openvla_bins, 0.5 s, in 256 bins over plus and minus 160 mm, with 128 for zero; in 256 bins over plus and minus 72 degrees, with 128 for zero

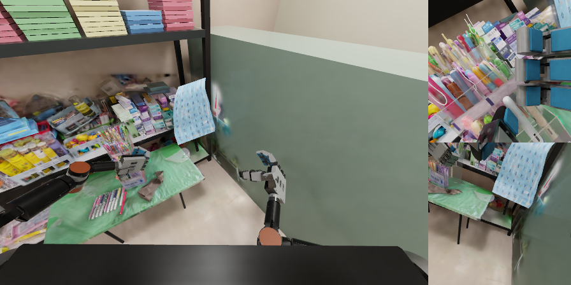R 165 134 682, -72 13 68, -66 13 -74, 140, tips -102 -33 150, -162 -198 129, -134 -218 126, -104 -235 124. L -514 84 882, -62 -57 54, 77 -34 54, 6, tips -99 73 130, -84 90 117, -55 99 108, -29 112 99. Base. Camera 885, 1 -73 -69

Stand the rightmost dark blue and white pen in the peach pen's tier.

128 128 128 128 128 128 254 128 128 128 128 128 128 128 128 128 128 128 128 128 128 128 128 129 129 36 127 126 130 123 136 135 121 140 140 123 139 141 128 128 128
